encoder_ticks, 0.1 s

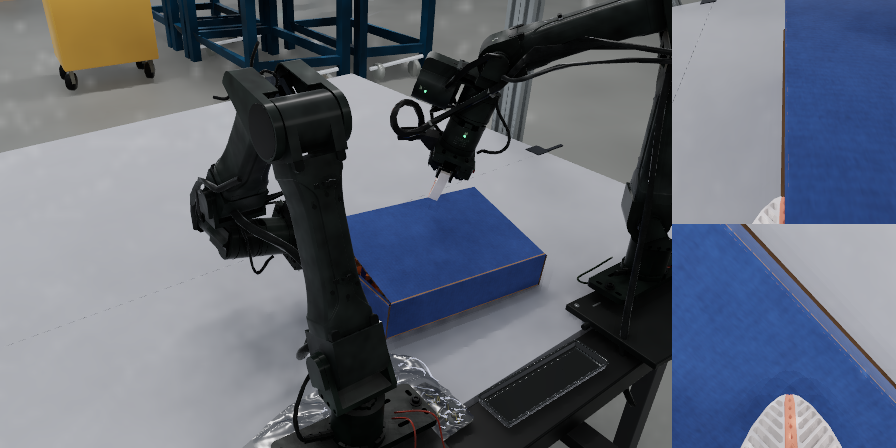R joints 42 90 69 -50 -2 -2, 258 -56 144, 20 23 -95, 69 -72 -3, 0. L joints 2 112 57 -37 77 101, 304 121 106, -2 -97 -25, -99 6 -16, 2. Camera -404 589 625, 71 -48 -51, -56 -83 0
2528,3075,2831,1476,2022,2025,0,2076,3326,2701,1628,2921,3200,2

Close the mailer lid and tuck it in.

2528,3081,2829,1480,2025,2028,0,2079,3349,2703,1601,2911,3181,0
